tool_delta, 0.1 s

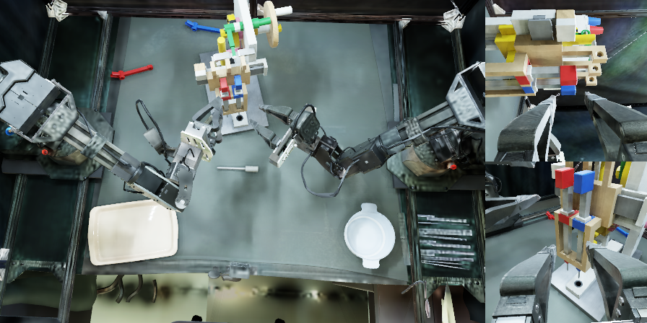R 29 780 327, -82 8 57, 57 -4 82, 32. L -56 727 329, 34 1 94, -2 -100 1, 31. Camera 972, -1 96 27, 100 1 0

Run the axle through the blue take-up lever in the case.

R482486487512495498499 L492530511502496485499
